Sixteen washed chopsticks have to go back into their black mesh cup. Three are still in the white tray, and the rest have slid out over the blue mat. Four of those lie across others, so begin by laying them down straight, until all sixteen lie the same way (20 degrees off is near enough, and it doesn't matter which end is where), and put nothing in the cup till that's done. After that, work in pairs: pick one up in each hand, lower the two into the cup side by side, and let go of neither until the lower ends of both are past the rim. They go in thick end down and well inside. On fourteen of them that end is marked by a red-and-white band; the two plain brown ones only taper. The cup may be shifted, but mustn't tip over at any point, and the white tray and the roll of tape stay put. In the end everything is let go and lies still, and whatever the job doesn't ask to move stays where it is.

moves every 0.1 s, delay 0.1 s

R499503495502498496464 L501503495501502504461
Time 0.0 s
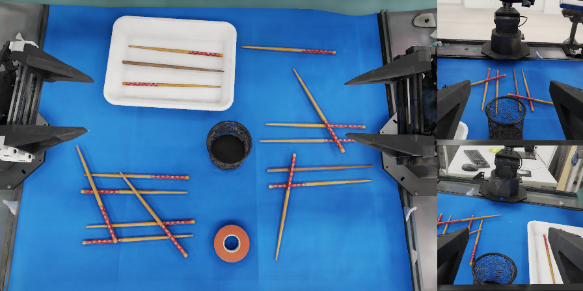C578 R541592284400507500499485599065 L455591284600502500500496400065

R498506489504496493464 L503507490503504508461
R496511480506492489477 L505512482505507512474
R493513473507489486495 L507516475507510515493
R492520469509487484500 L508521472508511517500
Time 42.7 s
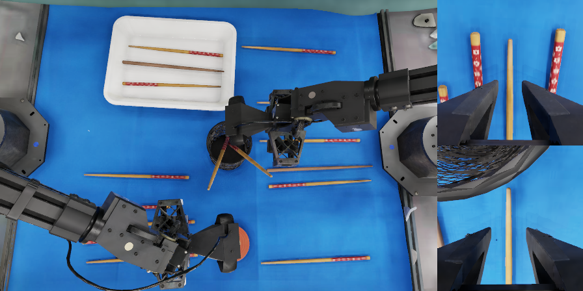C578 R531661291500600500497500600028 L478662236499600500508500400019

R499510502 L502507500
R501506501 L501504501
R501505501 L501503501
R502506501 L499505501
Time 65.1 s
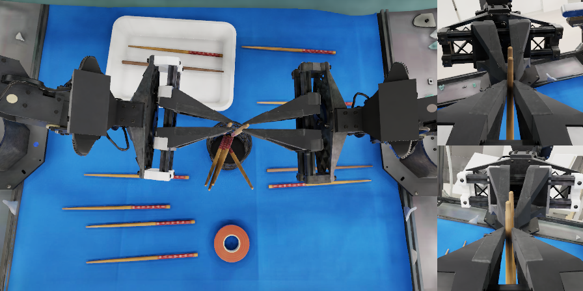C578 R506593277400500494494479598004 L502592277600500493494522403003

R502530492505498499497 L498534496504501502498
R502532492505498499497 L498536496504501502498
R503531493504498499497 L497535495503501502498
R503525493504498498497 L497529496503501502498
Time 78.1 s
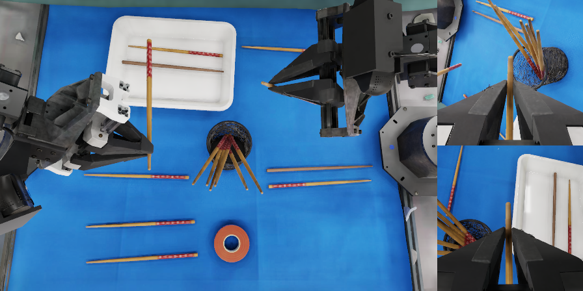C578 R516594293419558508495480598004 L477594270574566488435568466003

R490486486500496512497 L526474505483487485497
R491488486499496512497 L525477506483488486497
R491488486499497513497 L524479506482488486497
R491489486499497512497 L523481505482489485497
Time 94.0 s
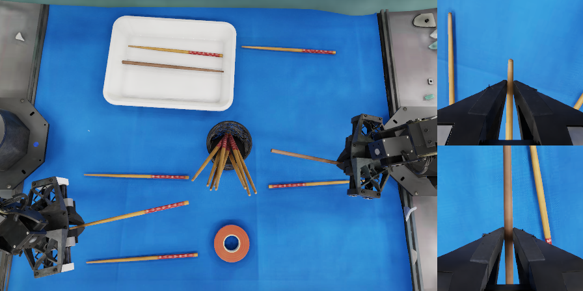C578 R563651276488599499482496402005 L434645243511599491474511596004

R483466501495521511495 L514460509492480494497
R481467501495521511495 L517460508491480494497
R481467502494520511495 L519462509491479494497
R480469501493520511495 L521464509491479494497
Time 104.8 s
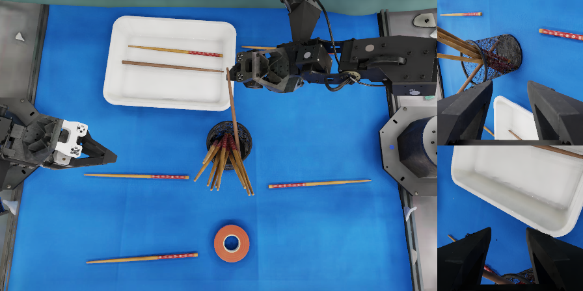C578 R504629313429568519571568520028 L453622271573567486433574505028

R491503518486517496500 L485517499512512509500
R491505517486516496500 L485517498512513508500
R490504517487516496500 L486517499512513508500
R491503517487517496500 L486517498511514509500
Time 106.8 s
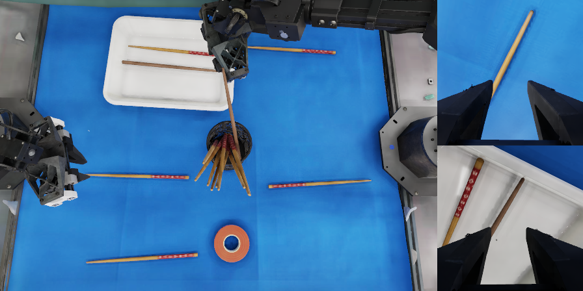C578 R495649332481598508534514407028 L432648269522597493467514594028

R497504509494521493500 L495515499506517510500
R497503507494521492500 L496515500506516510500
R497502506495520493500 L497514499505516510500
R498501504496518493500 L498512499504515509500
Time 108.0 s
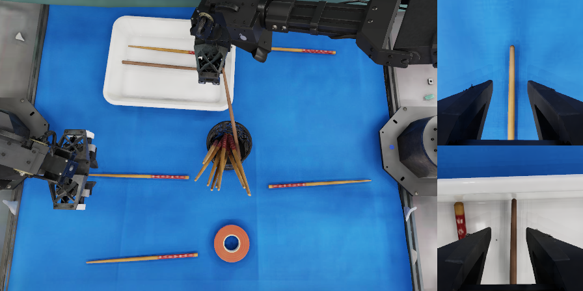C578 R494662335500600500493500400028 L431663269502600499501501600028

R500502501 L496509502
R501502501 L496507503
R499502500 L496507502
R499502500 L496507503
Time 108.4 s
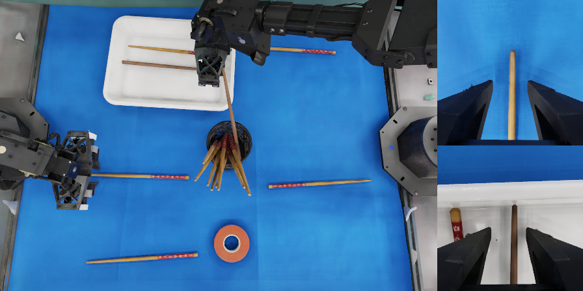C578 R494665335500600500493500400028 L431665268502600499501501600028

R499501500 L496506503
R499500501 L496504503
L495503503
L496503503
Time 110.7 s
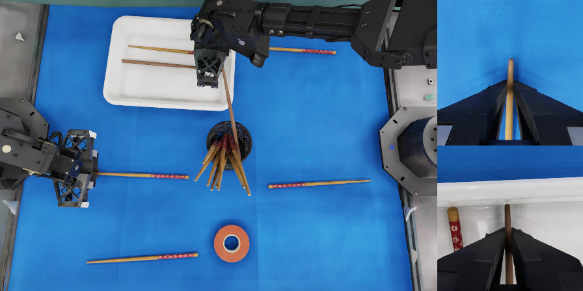C578 R493666335499600501492501400001 L430667270500600500500500600003

R502499497 L501499498
R502489498 L501499498
R501477498 L501499498
R503473497 L498492498
R503469498 L497485499
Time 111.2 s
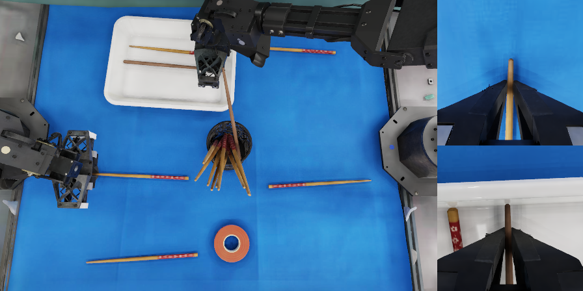C578 R495665334501600500492500400001 L430666269500600500501500600003

R505457500 L492473500499498498497
R508450499 L488464501499496497497
R512445499502497504499 L488457501497491495497
R513443499503492506499 L489453501496488493497
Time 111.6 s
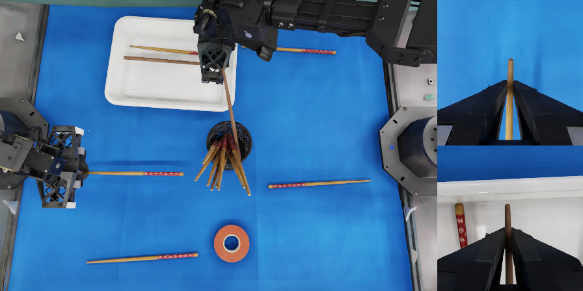C578 R497657333502600500492500400001 L427656269504600499497501600003

R514444499505486509499 L491452501495486492497
R515443499506483511499 L492452500495486492497
R514445498507482511499 L497451499495485492497
R514447497507481511499 L501450499494485492497
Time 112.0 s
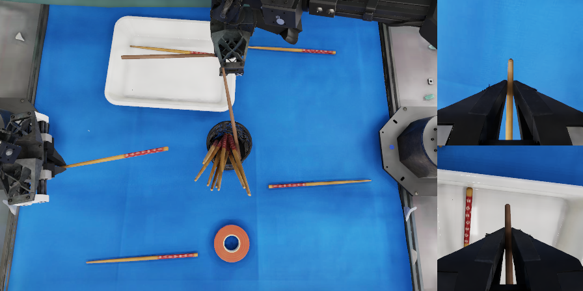C578 R502642331493600504510504401001 L423641270514599495480508598003

R514450495508481510499 L505450500493484492497
R513451495509481510499 L507450501493483492497
R513453494509481510499 L510450501492482492497
R512455492509481509499 L511451502492481492497
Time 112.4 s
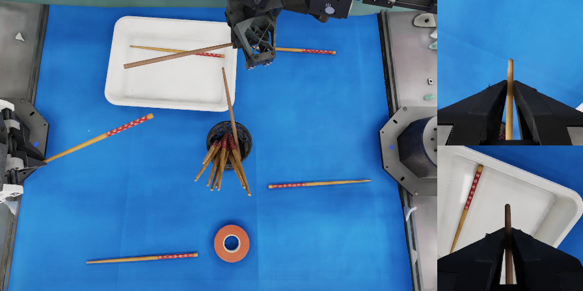C578 R506628330481598509533515407001 L423625270524597491463517591003

R512455491510481509499 L515452502492481492497
R511456490510481508499 L516453503491480492497
R511459488511480508499 L519455503491480492497
R510460486511480508499 L521456504491480491497
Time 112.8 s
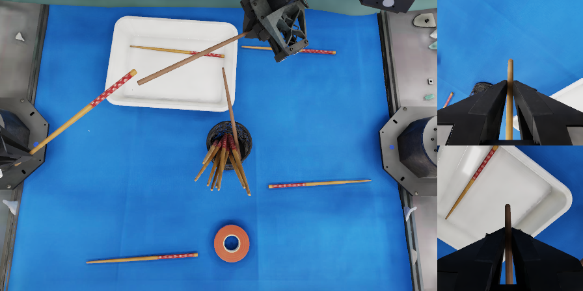C578 R510615327469594513552528419001 L426610270535593489445530578003

R509461485512480508499 L524457503491481491497
R509461486512480507499 L526459503490480492497
R508463485513480507499 L528462504490480492497
R508465485513480507499 L530465505489480492497
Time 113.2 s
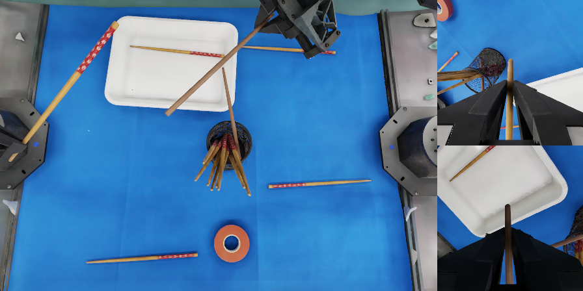C578 R514604323458589517567543439001 L433597271546588488433543560003

R507467484513481507499 L532467504489481491497
R507468484513481506499 L533469504489481491497
R506470482513481506499 L534471504488482492497
R506470482514481506499 L535472505488482491497
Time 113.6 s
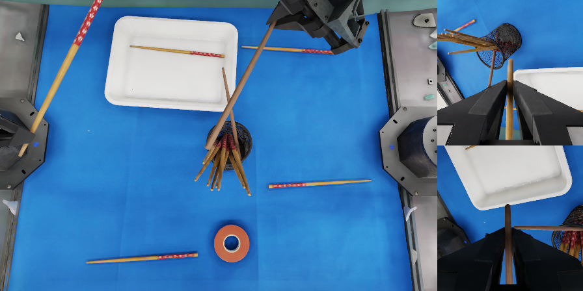C578 R517594318448583519575555463001 L441588272556582488426556538003

R505471482514481506499 L536475505488482491497
R504473482514481506499 L536476504488483490497
R503475481514481506499 L536479505487484491497
R503477480514482507499 L536480506487484490497
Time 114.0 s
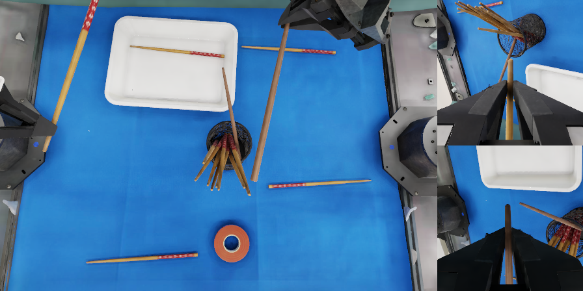C578 R518585312438576519576564490001 L452582273565575489426566514003

R502479479515482507499 L536483506486484490497
R501480479515482506499 L535484504486485490497
R500481479515482506499 L535486505486486490497
R499483479515482506499 L534486506486486489497
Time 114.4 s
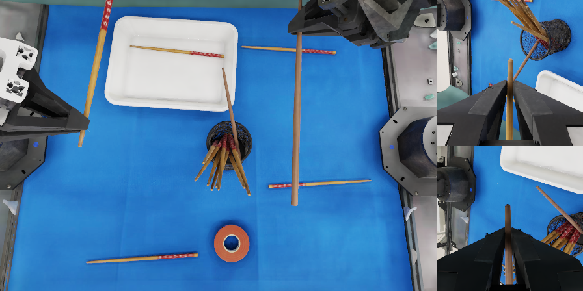C578 R520579305428568516570569518001 L462579274573568490432572490003

R498485478516482507499 L533487506486487489497
R497487478516482507499 L532490506485487489497
R496490478516483507499 L531494506485488490497
R495491479516483508499 L530495506485488490497
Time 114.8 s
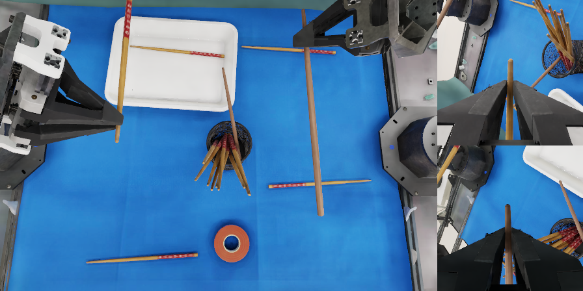C578 R519575298420559512558568545001 L472577274581557491443576468003

R494494479516484508499 L528497506485489490497
R493495480516484508499 L527498506485490490497
R493499480517485508499 L526499507484490490497
R492499481517486509499 L525499507484490490497
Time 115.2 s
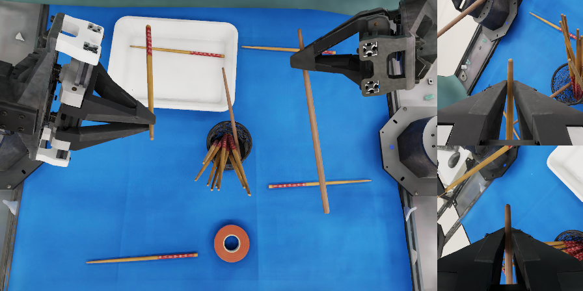C578 R518574291413550507541562567001 L481578275588547491455573449003

R492501483517487510499 L524499507484491490497
R492503484518487510499 L523499507484491490497
R492503486518488510499 L521499507483492490497
R492503486518488510499 L520498507484492489497
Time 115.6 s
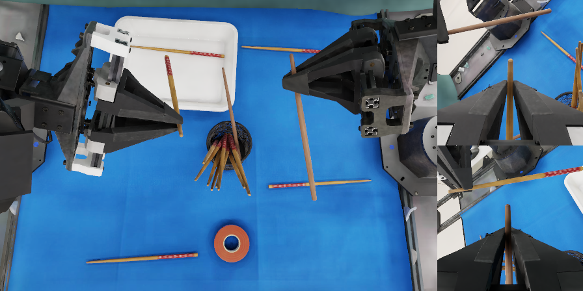C578 R516576285408539502522549584001 L488580275592537491467565431003

R492504487518490510499 L519498507483493489497
R492503488518491511499 L519498507484493489497
R492504488519491511499 L518499507483494490497
R492506489520492511499 L517498508482494490497
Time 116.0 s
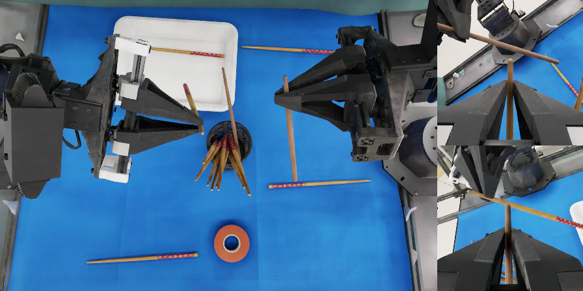C578 R514577282404526498506530595001 L494582275596526492479552418003

R491507491519493510499 L515498508483495490497
R492506492517495509499 L513497507487496490497
R494504494513496507499 L510495507491497491497
R495504495512498507499 L509495506490497492497
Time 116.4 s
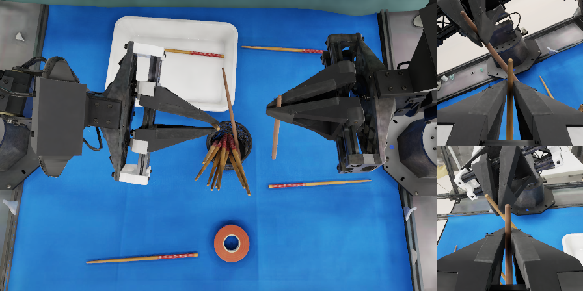C578 R512579279401515495496508600001 L498584276599515492487537408003

R494504494512498508499 L509497506488497492497
R494503495510498507499 L509496507489498492497
R495502496511498508499 L507495507489498492497
R496502496513498508499 L507494508489498492497
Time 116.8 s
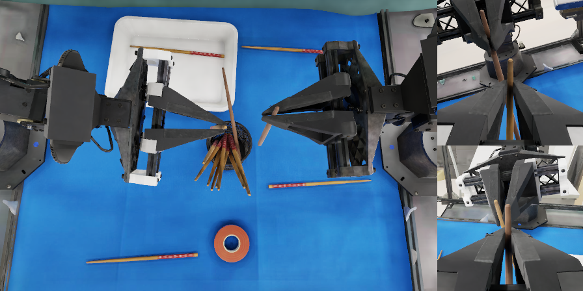C578 R511581278400507494494492600001 L500585276599508492491524403003

R497501497509498506499 L505493507493498493497
R497500497504499502499 L503492506497498495497
R497500497 L502493506500498497497
R497501498 L502493506
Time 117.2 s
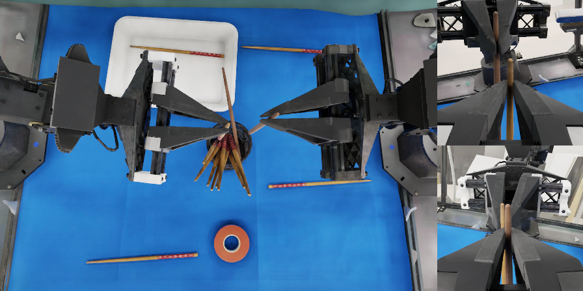C578 R510581277400501493493482598001 L501585276600503493492517402003

R497500498 L502494505
R498500498 L502493505
R498499498 L501492505
R499498499 L501495504
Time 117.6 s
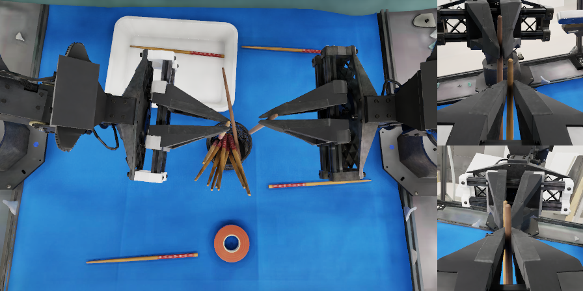C578 R510582277400502493493482598001 L501585277600502493493517402003

R499497500 L501495502
R499497500 L501496501
R499497500 L501496500
L501497499
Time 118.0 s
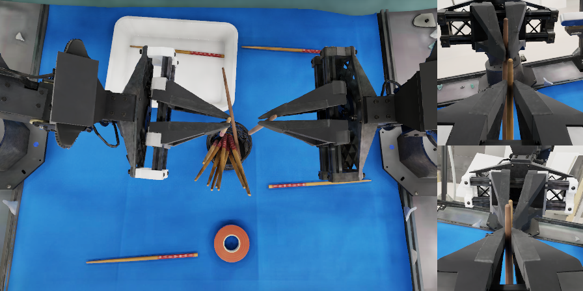C578 R510582277400502493493482598001 L501584277600501494494517402003

hold
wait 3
R499503500 L500504500
R498505501500500501499 L499503500
R497507501 L499505501
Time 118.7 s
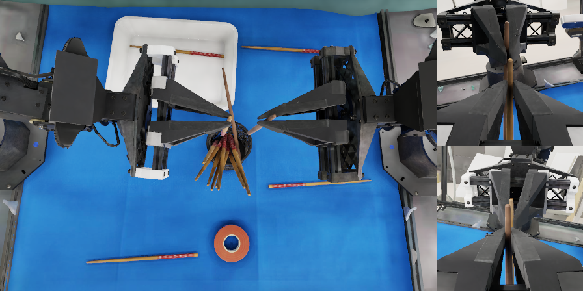C578 R509582277400502493493482598001 L502583277600500494494517402003

R496510502500500502499 L499508502
R498517502501500501499 L499515501
R500523500 L499524501501500501497
R502532498503500499499 L499534500502500502497
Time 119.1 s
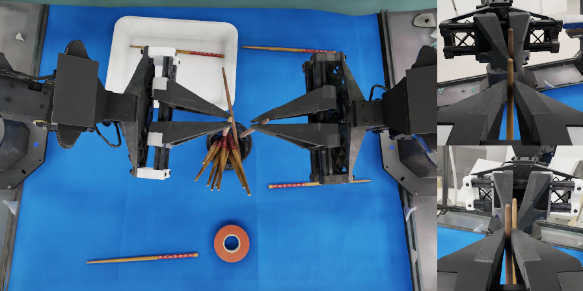C578 R508584276400499492493482598001 L502585278600499494494518402003

R502539497504499498499 L499541500503500502497
R503541495505499498499 L499542499504500501497
R503537495505498499499 L498539499504500501497
R503530495504498499499 L497532499503500501497
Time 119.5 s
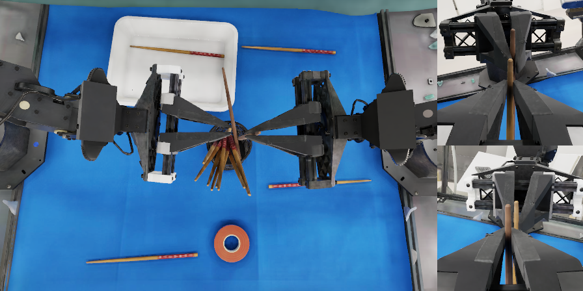C578 R507595275400500492492479597001 L502596278600500494494522403003

R504524497 L497526499
R504517498 L496518498
R503512498 L497513497
R504509499 L497509498
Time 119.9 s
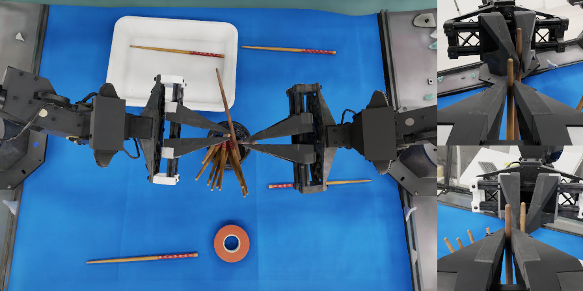C578 R507602274400500491491477597001 L502603278600499494495523403003

R504506499 L496508497
R504506499502500499518 L496507498500501502517
R504505499501500499518 L496507497500501502517
R504505500501500499513 L496507498500501502513
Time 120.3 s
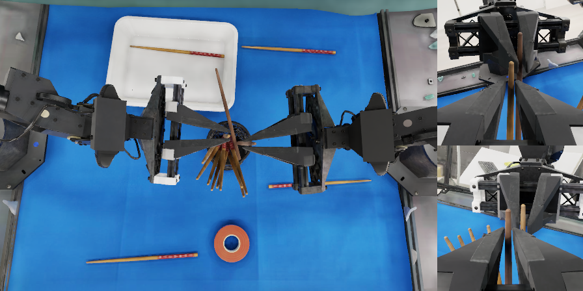C578 R507602274400500491491476597011 L503603278600499494495524403012

R502504500 L496507498
R502501500 L497505498
L499502499
hold
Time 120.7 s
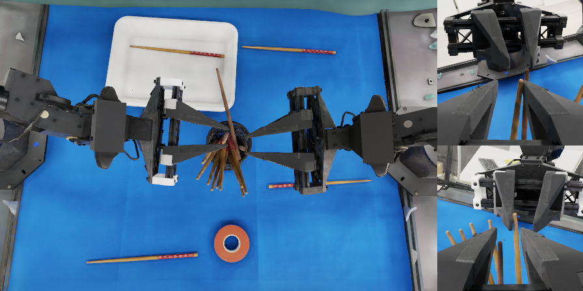C578 R508604274400501491491476597018 L502605278600501494494524403019

R507492499 L492492497
R514484498 L485485497
R515485498501500499500 L484483498496500502500
R513490500501500496500 L486487499493500504500
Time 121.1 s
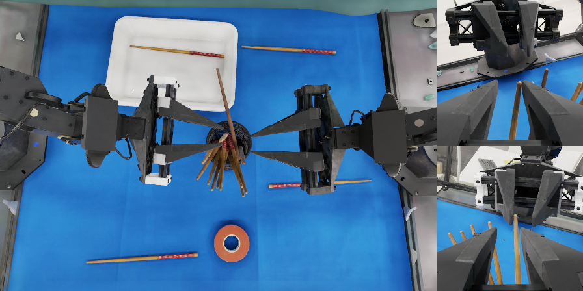C578 R511601274400501491491475596018 L499603277600502494494523403019

R512497509502502492500 L484493506488498508500
R514500517502504491500 L480497512485496511500
R512504525502507490510 L478499518484494511509
R510508531502508489510 L479505526484492512509
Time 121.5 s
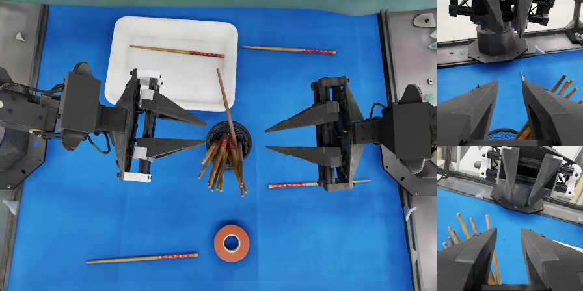C578 R515599277401509493491474596020 L493601278599512495494507400021

R507511531502508489506 L481508529484490511506
R506511532502509489500 L481509529484489511500
R504510530502508489500 L482511528484489511500
R502508528501508490500 L483511528484488511500
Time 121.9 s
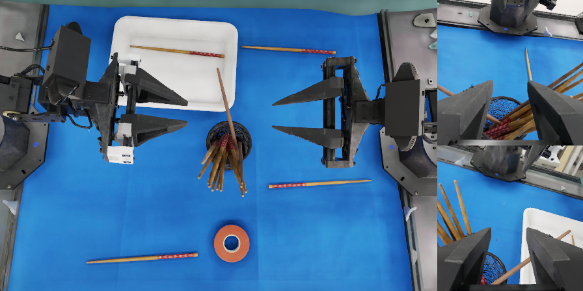C578 R519604287403523503496471596028 L486603287597524502506485401028

R501507529501508491500 L484512528485487510500
R501507529500508491500 L485513528485487510500
R500508529500508490500 L485514527485487509500
R500509529500508490500 L485513528485486509500
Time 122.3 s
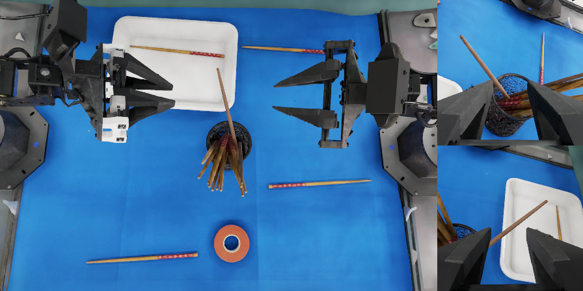C578 R520608296407535512501470595028 L480607295592537510524466409028

R499508527500507490500 L486512527485486508500
R499510527499507490500 L487513527485485508500
R498509527499507490500 L488512526485485507500
R498510527499507490500 L488512527485484507500
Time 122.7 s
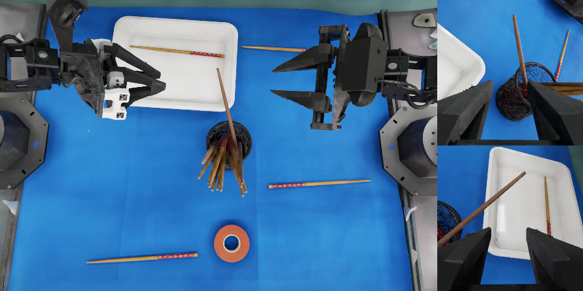C578 R520613304414547518504469595028 L474613304585549518543453423028

R499510527499507490500 L489511526485484506500
R499510527499507490500 L490510526486483506500
R498510526499506490500 L491509525486483506500
R499510526499506490500 L491511525487484506500
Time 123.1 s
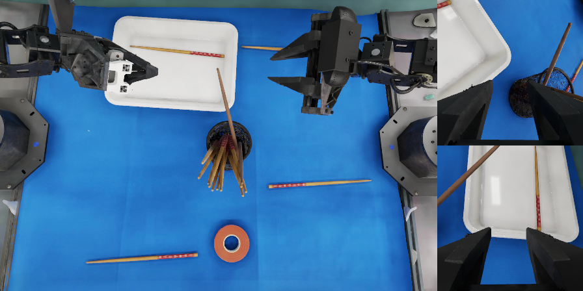C578 R521618313422558524506470595028 L469617311577559523561443444028

R499509525498505490500 L491510525487484506500
R499509525498505490500 L491511525487482505500
R499510525497505491500 L491512525487482505500
R498510525498505491500 L492511524488483505500
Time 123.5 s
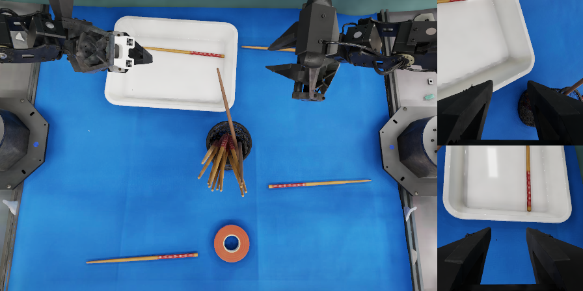C578 R521623320432568526507471595028 L465622318567569527574440470028

R498510524497505491500 L492511524488482505500
R499510524497505490500 L492512524487482505500
R499509524497505491500 L492512523488482505500
R499509523497504491500 L492511524488482505500
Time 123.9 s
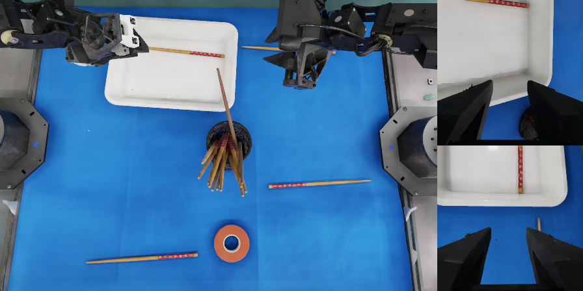C578 R521628327442577527509473596028 L461627325557577529581441497028

R499509522497503491500 L492512522488482505500
R499509522496503491500 L492513522488481504500
R499510522496503491500 L493513522489481504500
R498509521496503492500 L493512522489481504500
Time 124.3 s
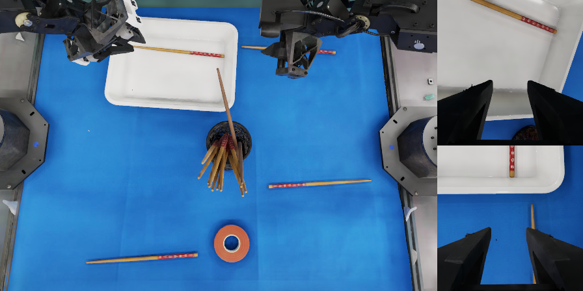C578 R521633333453585525508476597028 L458632331546584528581447526028

R499509520496503492500 L493512521489481505500
R499509520496503492500 L492512520489481505500
R499508520496503492500 L492513520490481505500
R500509520496502491500 L492513519490481504500
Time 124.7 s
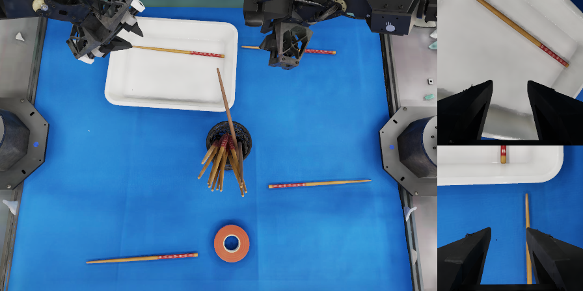C578 R521638339464591522508480598028 L455637337535590525574457552028

R499509519495502491500 L493514519490481505500
R500509519495502492500 L493513518490480505500
R499509517495502492500 L493514517490480505500
R500509517495501492500 L493514517490481505500
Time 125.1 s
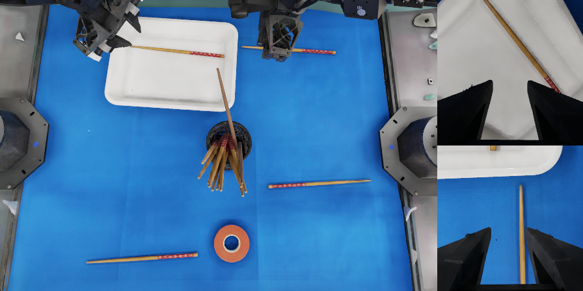C578 R521644344475595516507485599028 L452642342525595520560469573028

R499509515495501492500 L493514516490481505500
R500509514495501493500 L494514515490480506500
R500509514495501493500 L494515513491480506500
R500509514495500493500 L495516512491481506500
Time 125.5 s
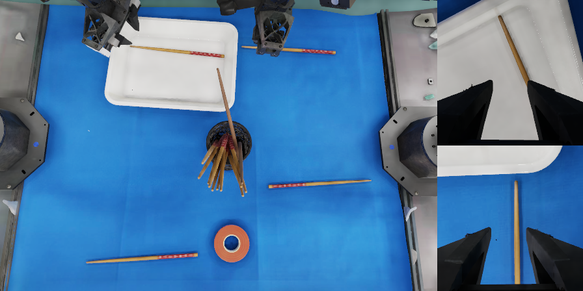C578 R521649348486599510506491599028 L450648346515598513542482589028

R500509511495500492500 L495516511491481507500
R500509510495500493500 L496515510491481507500
R500504507497500496500 L497510507494488505500
R499500506497500497500 L498506505495489504500
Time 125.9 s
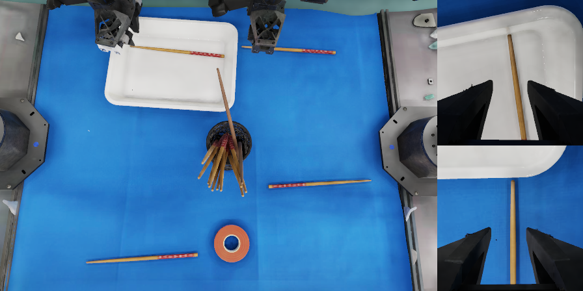C578 R521655350496600503505497600028 L449654348505600505521494598028

R499499506497500496500 L499505505496488505500
R500501505498500497500 L498508504496491504500
R499501505 L498508503498496502500
R499501505 L499507503
